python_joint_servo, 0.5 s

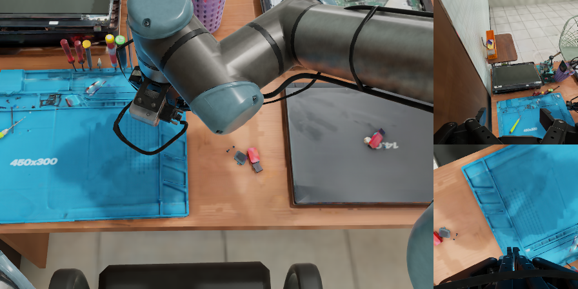R joints 127 -65 103 -134 -95 60, 428 58 64, 15 0 -99, 39 92 6, 5. L joints -48 -50 -109 -85 66 -137, 378 413 459, 55 -4 -83, -12 -99 -3, 88. Camera -11 22 835, 42 -5 -90, -3 -100 4
right.servo_j([2.216, -1.138, 1.797, -2.347, -1.660, 1.049])
right.gripper.move(0.005)
left.servo_j([-0.845, -0.881, -1.902, -1.489, 1.160, -2.383])
left.gripper.move(0.088)

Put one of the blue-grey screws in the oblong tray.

right.servo_j([2.417, -0.748, 1.142, -2.088, -1.719, 1.256])
right.gripper.move(0.000)
